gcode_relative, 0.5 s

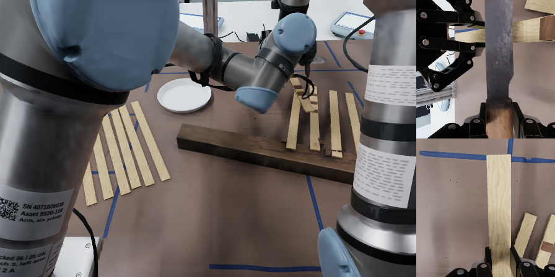R 662 -228 128, -1 0 -100, 9 -100 -1, 24. L 591 -146 161, 77 4 -64, -64 -6 -77, 30. Camera -149 -14 601, 70 3 -71, 2 -100 -3

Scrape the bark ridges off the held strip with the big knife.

T1 G91 G1 X0.0 Y0.0 Z0.0 A0.0 B0.0 C0.0 S0.0
T2 G91 G1 X-3.3 Y-7.7 Z-16.2 A0.0 B0.1 C-1.0 S0.2
